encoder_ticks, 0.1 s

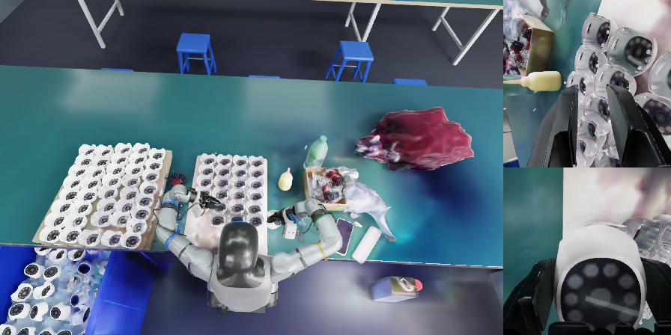R joints -98 -85 96 -3 -28 -64 10, 224 -128 116, 1 53 -85, -10 85 52, 61. L joints -79 70 -85 40 -49 -85 -69, 273 118 158, -5 -85 -52, -34 50 -80, 21. Camera -192 -15 1181, 54 0 -84, 3 -100 3
936,1082,3136,2017,1725,1324,2163,61,1144,2844,1077,2508,1496,1082,1264,21

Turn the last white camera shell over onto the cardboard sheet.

944,1101,3097,2003,1662,1341,2096,54,1175,2836,1087,2514,1476,1078,1299,21
